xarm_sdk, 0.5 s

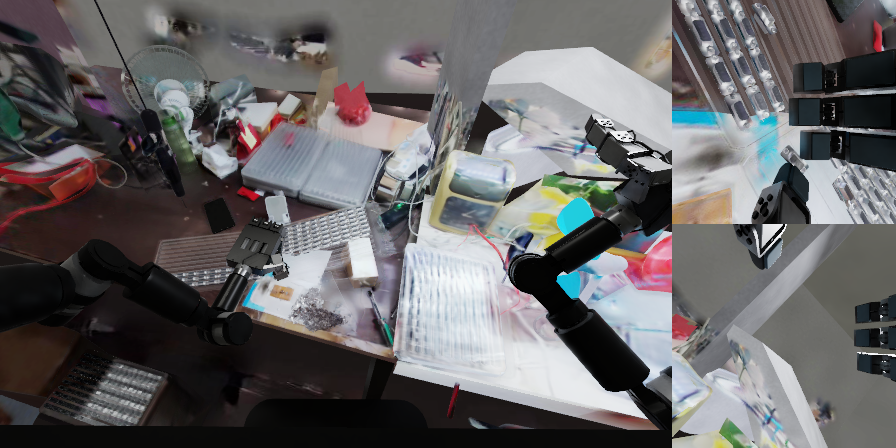R 526 -475 530, 97 20 -13, -21 98 -5, 114, tips -112 -40 144, -161 -173 131, -136 -195 131, -110 -215 123. L 599 174 13, 5 -1 -100, 92 39 4, 7, tips -110 73 125, -91 88 113, -62 100 115, -41 120 109. Base. Camera 42 1 805, 67 0 -74, 1 -100 0
right.set_servo_cartesian([526.4, -474.9, 529.8, -158.9, 81.9, -147.2])
right.set_gripper_position(850)
right.move_thumb(-112.2, -40.0, 144.2)
right.move_index(-160.9, -173.1, 130.8)
right.move_middle(-135.9, -195.1, 130.7)
right.move_ring(-109.6, -214.5, 122.6)
left.set_servo_cartesian([598.7, 173.9, 12.9, 177.6, 1.8, 113.1])
left.set_gripper_position(55)
left.move_thumb(-109.9, 73.2, 124.5)
left.move_index(-90.7, 88.4, 113.1)
left.move_middle(-61.9, 99.9, 115.3)
left.move_ring(-41.1, 119.8, 108.8)
base.move(0.0, 0.0, 0.0)

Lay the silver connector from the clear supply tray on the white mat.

right.set_servo_cartesian([526.5, -474.7, 529.8, -159.1, 81.9, -147.4])
right.move_thumb(-111.7, -40.2, 144.2)
right.move_index(-160.8, -173.0, 130.9)
right.move_middle(-135.7, -194.9, 130.8)
right.move_ring(-109.0, -213.8, 123.0)
left.set_servo_cartesian([600.0, 173.0, 52.2, 177.7, 2.1, 113.0])
left.set_gripper_position(48)
left.move_index(-91.2, 89.1, 113.5)
left.move_middle(-62.2, 100.4, 115.7)
left.move_ring(-41.1, 119.7, 108.8)
base.move(-0.1, 0.1, 0.0)
